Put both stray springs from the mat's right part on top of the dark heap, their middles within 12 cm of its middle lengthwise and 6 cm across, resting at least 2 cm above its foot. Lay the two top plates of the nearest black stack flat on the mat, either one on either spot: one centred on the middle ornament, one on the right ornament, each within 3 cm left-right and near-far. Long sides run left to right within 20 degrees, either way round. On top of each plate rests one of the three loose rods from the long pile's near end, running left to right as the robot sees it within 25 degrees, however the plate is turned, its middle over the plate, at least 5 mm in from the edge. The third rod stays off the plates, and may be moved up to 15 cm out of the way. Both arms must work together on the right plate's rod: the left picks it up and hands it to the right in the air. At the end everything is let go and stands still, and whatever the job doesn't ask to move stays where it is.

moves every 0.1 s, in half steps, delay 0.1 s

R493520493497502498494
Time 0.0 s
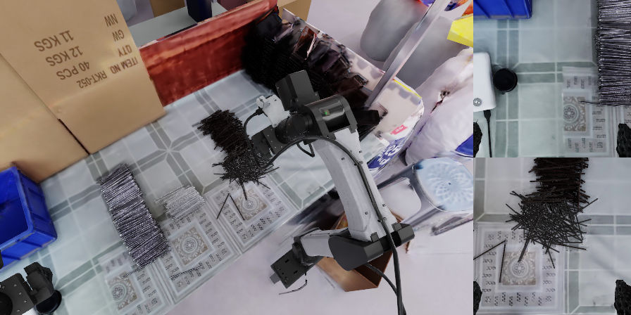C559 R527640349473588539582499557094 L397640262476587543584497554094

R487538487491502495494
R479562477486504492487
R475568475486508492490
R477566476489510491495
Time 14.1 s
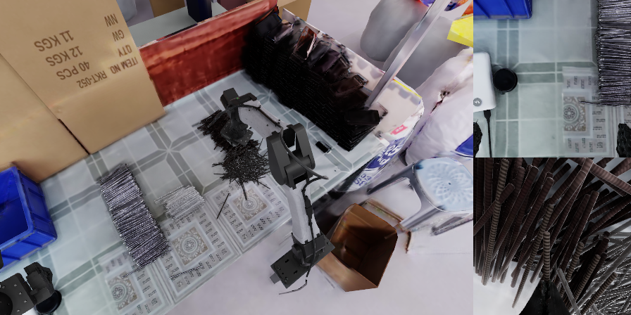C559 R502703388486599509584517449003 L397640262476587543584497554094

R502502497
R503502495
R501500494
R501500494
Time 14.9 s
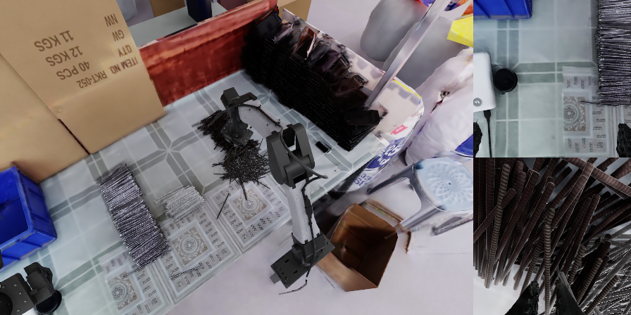C559 R502703388486599509584517448015 L397640262476587543584497554094

R501500494
R503500495
R502480489
R502458482497498498500
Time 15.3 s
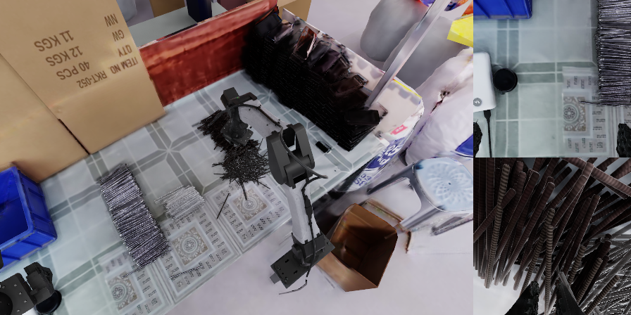C559 R502703388486599509584517448015 L397640262476587543584497554094

R496438457496496495500
R492420434496494495500
R490436407495494492507
R481442390497492493507
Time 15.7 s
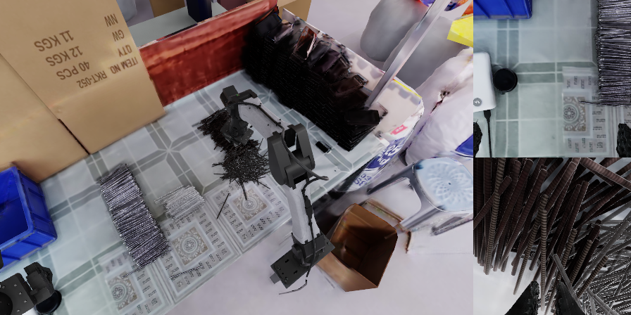C559 R502699385487599506584515448016 L397640262476587543584497554094

R484460382498490492500
R495478412498494492500
R500486420499496490506
R501488418500496488506
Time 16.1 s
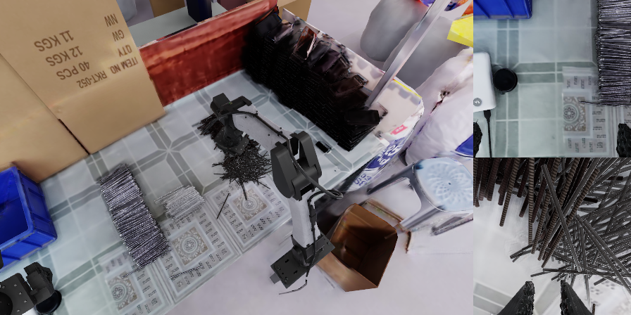C559 R498695369488599503586512451024 L397640262476587543584497554094

R497486402500494488500
R497480425505494491500
R499478429505496491505
R501482426506496490505
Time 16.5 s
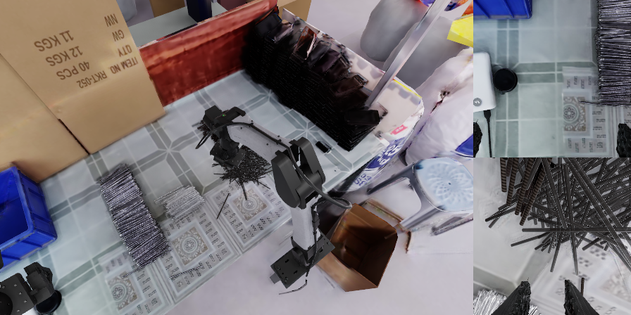C559 R495695357490600499588508453028 L397640262476587543584497554094

R500488408505494489500
R501486426506496490500
R504488429505496491505
R507494429506498490505
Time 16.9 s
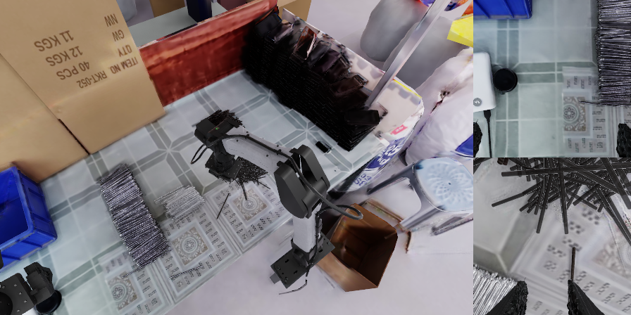C559 R493695345493600498590505456033 L397640262476587543584497554094

R507500417505496489500
R506494438507496493500
R507504458509498494500
R511514471509500496500
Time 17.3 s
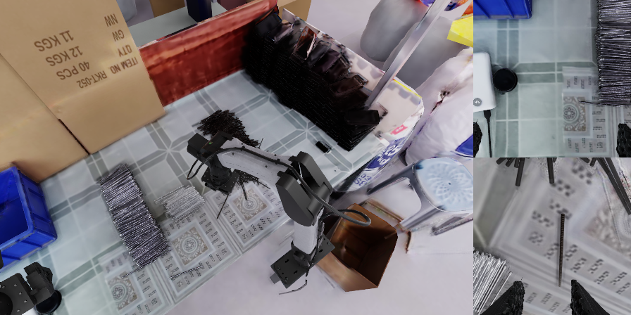C559 R491696335497600495591501458035 L397640262476587543584497554094

R508524472509498496500
R503520476511498497500
R501508487512498500500
R503506492512498500500
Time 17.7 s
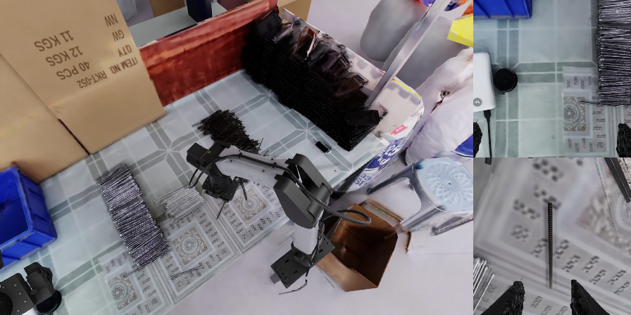C559 R492701330499600494591498458035 L397640262476587543584497554094

R504506493512498500500
R504508493510496499500
R505510491510496499500
R506510494510496499500
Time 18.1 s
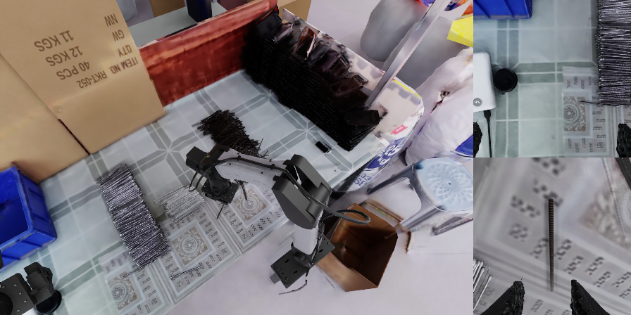C559 R491703330498600495591499457035 L397640262476587543584497554094

R507512493510496499500
R506506494510496499500
R507502497510496499500
R507498497510496499500
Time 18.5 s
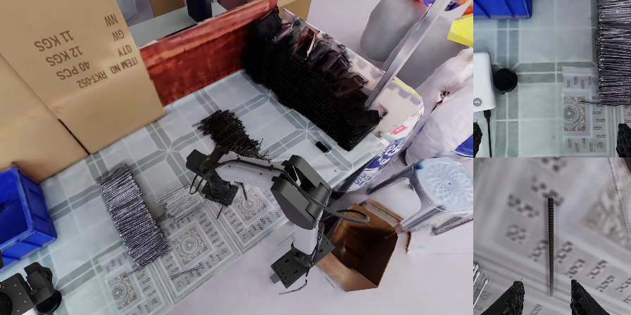C559 R491705329498600495591499458035 L397640262476587543584497554094

R509496496508496498500
R509496496509496496500
R509496496509496496500
R509496496509496496500
R511496497509496496500
R511496497509496496500
R511496497508496498500
R511496497508496498500
R509496496508496498500
R511496497508496498500
R511496497508496498500
R511496497508496498500
R511496497508496498500
R512496496508496498500
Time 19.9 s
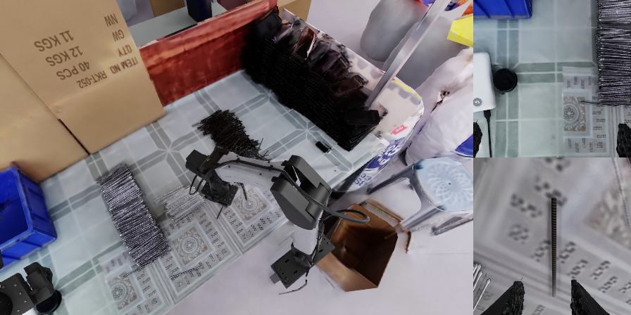C559 R491706329498600496591500458035 L397640262476587543584497554094

R508494498508496498500
R502490501507498500500
R501492503
R499492502
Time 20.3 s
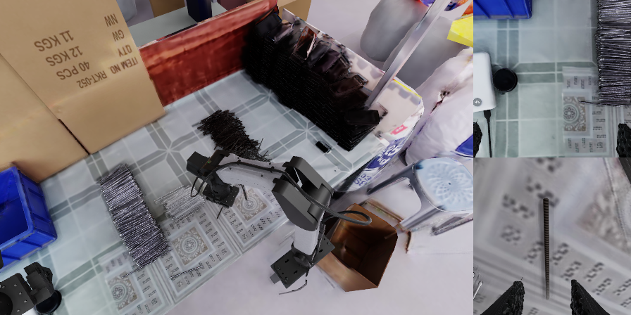C559 R492706328499600497591499458035 L397640262476587543584497554094

R500492500
R500492500
R500492500
R499492502
R502506501
R503522502
R505534503
R502538504
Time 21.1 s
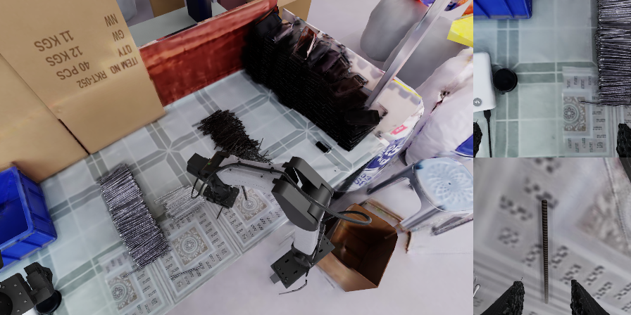C559 R493708328500600498591499458035 L397640262476587543584497554094

R499534506
R499534506
R499536506
R502540504
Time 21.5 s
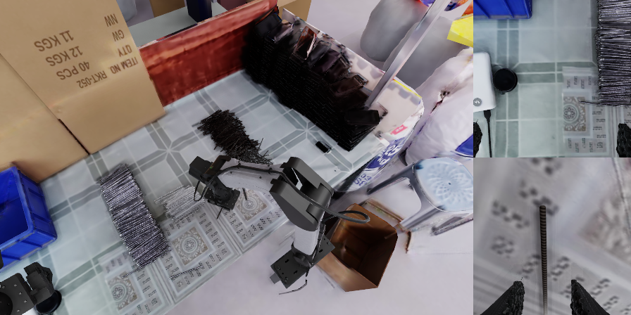C559 R492711328497600499591502458035 L397640262476587543584497554094

R503544502
R506546501
R503536502499500494495
R503526502499500494495
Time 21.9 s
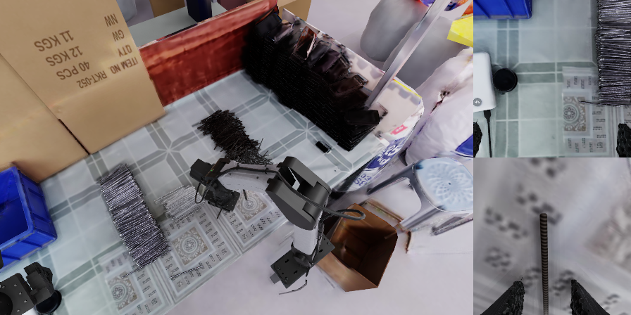C559 R492714328497600500591502458034 L397640262476587543584497554094

R506526501499500494490
R504526500499500494490
R503526502499500494490
R501526503499500497490
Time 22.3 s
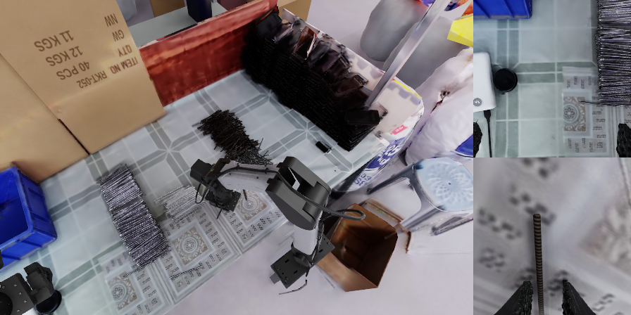C559 R493714328499600499591501458021 L397640262476587543584497554094

R498526503499500497490
R498526503499500497491
R498526503499500497493
R499526502499500497495
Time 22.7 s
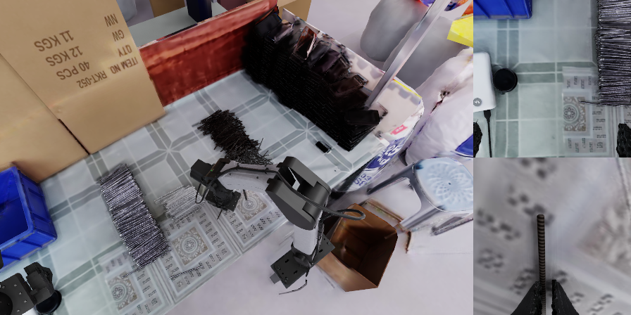C559 R493714328499600499591501458006 L397640262476587543584497554094

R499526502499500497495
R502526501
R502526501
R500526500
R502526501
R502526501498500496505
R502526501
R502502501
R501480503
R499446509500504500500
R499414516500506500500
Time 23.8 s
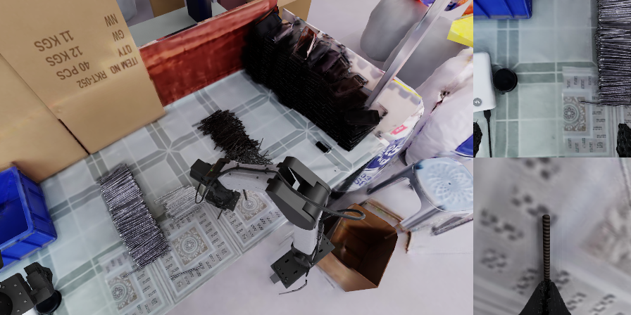C559 R492713329498600500591502458003 L397640262476587543584497554094

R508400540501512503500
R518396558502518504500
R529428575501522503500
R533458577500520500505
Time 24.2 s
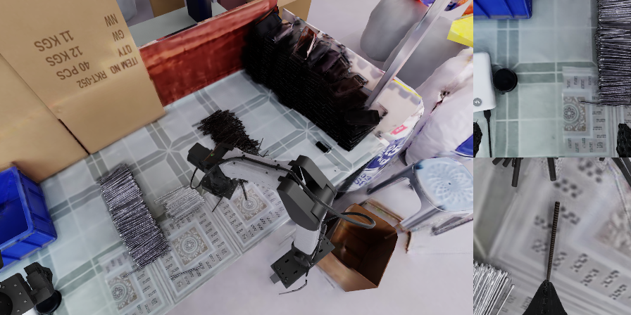C559 R491698339492600504587509451000 L397640262476587543584497554094

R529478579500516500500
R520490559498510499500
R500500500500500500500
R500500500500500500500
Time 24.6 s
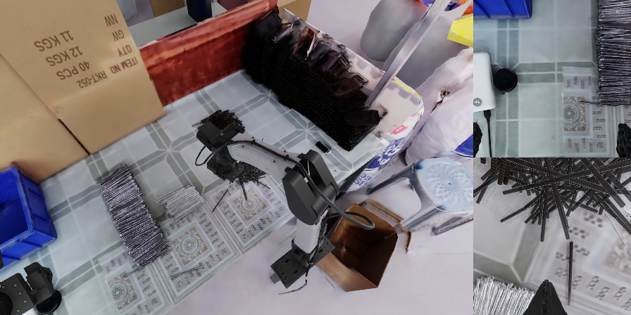C559 R494694349490599508581513443000 L397640262476587543584497554094

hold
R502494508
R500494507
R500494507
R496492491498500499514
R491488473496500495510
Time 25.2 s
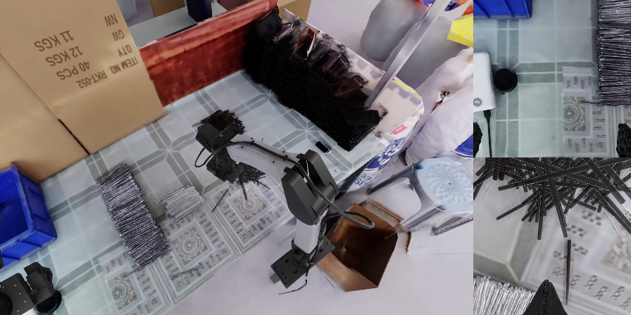C559 R493695347490599507582512444003 L397640262476587543584497554094

R488504459494498491531
R487514449490498489524
R491524454490498489514
R501530461490500486500
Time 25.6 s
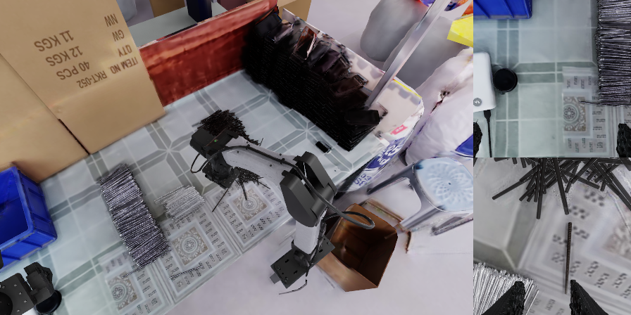C559 R489695342491599506583511446034 L397640262476587543584497554094

R506536464488502485500
R511534471490502486500
R512538477490502486500
R513538480491500488500
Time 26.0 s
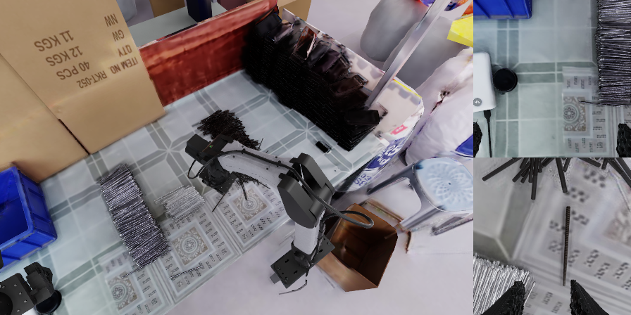C559 R489697338493600504583508445034 L397640262476587543584497554094

R509540482491500488500
R508540484493500489500
R504538486494500491500
R503538488494500491500
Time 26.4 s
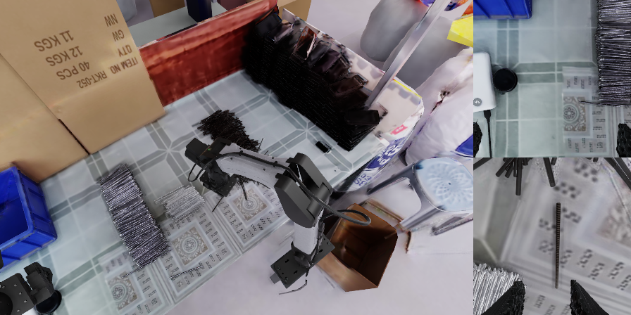C559 R490700336495600502583505445034 L397640262476587543584497554094

R501532491495500492500
R501528494497500493500
R503524495496500495500
R502522497496500495500
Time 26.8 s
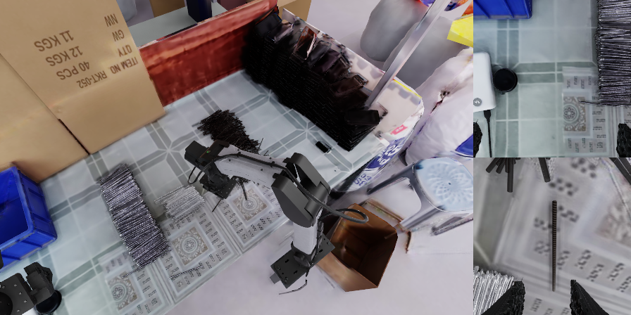C559 R489702335496600501583504445034 L397640262476587543584497554094

R502520497
R502520497496498495500
R502520497496498495500
R502520497496500495500
R502520497496500495500
R502520497496498495500
R502520497496498495500
R502520497496500495500
R502520497496500495500
R502520497496500495500
R502520497496498495500
R502520497496498495500
R502518497
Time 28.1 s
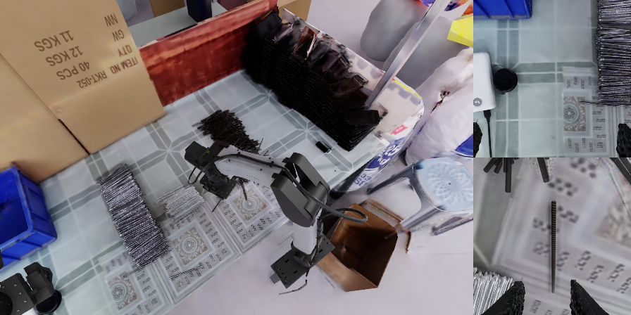C559 R489702335497600501583503445034 L397640262476587543584497554094

R502514497
R502514497
R502512497
R502508497
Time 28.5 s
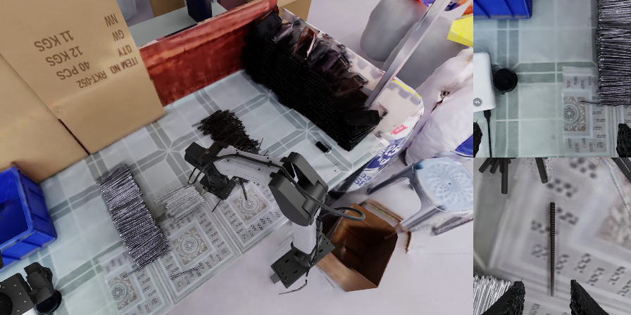C559 R490704335498600500583502445034 L397640262476587543584497554094

hold
hold
hold
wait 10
R501516498
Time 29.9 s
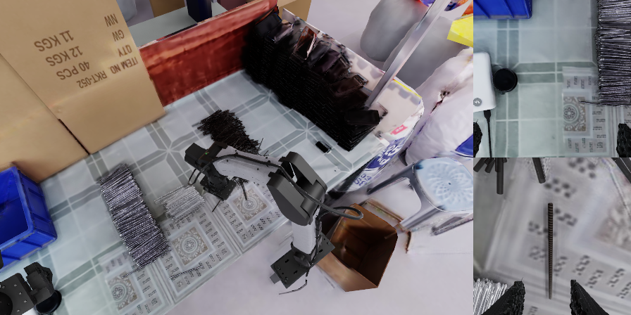C559 R490704335498600500584501445034 L397640262476587543584497554094

R503532495501502498500
R503544495
R499546497
R494536506
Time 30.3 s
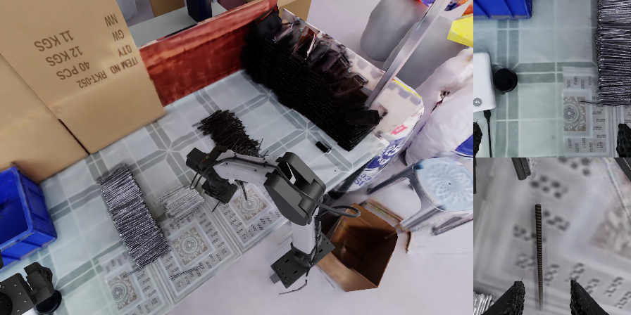C559 R491710333501600498584498446034 L397640262476587543584497554094

R490526508503504502500
R489520510502504504500
R493518507
R497520505
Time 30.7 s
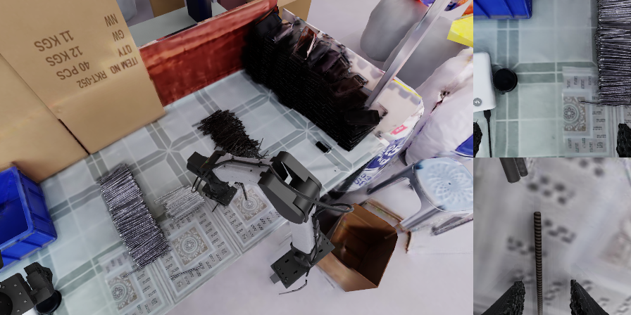C559 R491714333500600499584499446034 L397640262476587543584497554094

R497522505
R498528503
R501534503
R501534503502504501495
R501532503500504500495
R502532501501504498490
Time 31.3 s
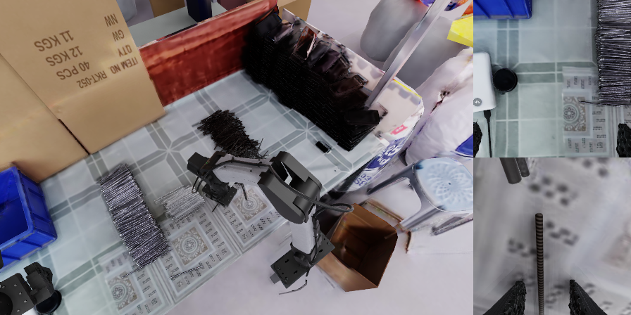C559 R490714334499600499584501446031 L397640262476587543584497554094

R502532501499504497490
R502532501499504497490
R502532501499504497490
R502532501499504497490
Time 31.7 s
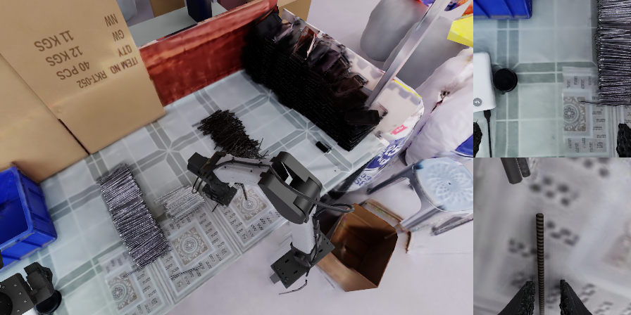C559 R491714334499600499584501446017 L397640262476587543584497554094

R502530501499504497491
R502526501499504497493
R503526499499504497495
R504526500499504497495
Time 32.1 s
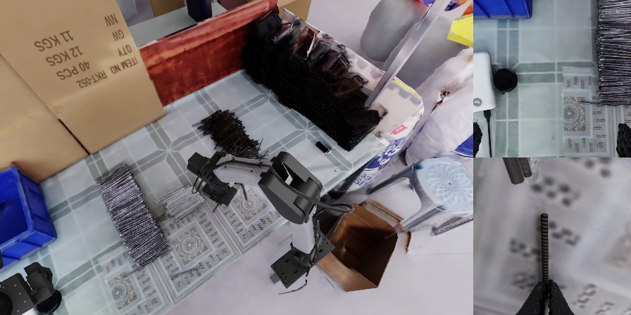C559 R490714334498600500584501446004 L397640262476587543584497554094

R504526500
R504526500
R504526500
R503526499
R504526500499504497505
R504526500
R504504500
R504482500
R503452507498506499500
R503420514502508501500
R504394535504512505500
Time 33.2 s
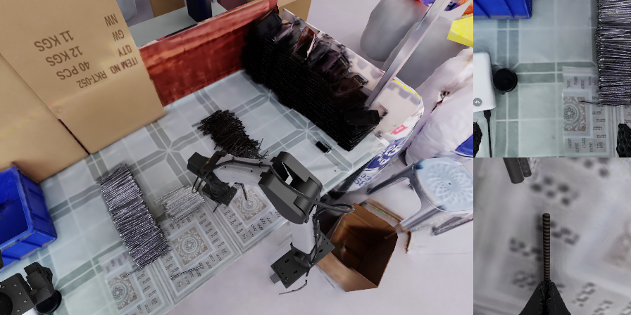C559 R490712334499600499584501446003 L397640262476587543584497554094

R511382551506516506500
R521400572507520507500
R531424583507520507500
R534446585506518506500
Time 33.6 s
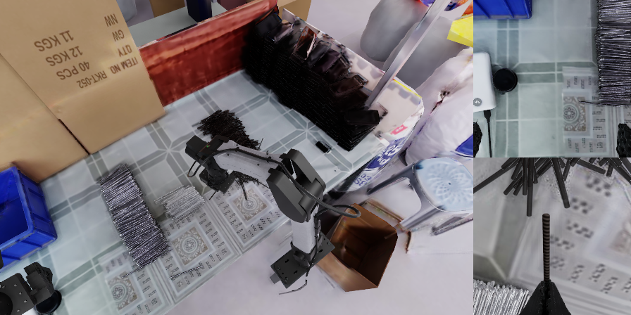C559 R490701344495600503580506440003 L397640262476587543584497554094

R526460561505512503500
R518468565505510503500
R520480571505510503500
R521482588504514505500
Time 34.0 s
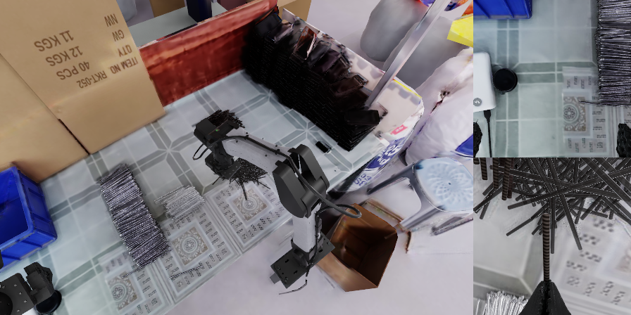C559 R492697354492599506576510436003 L397640262476587543584497554094

R520482574504512505500
R516480576506512506500
R514478577506510509500
R514478591508512510500
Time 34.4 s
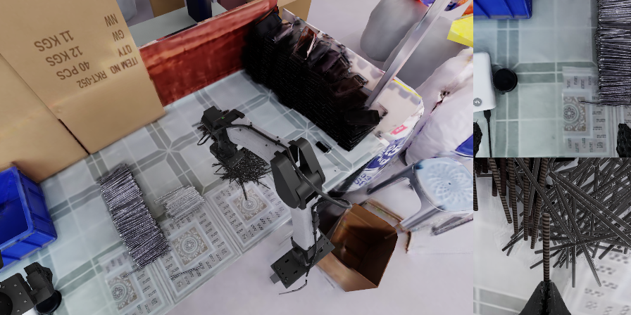C559 R495696366491599510572514431003 L397640262476587543584497554094

R516480573505512508500
R513480574505512508500
R509482576505512510500
R510482586505512510500
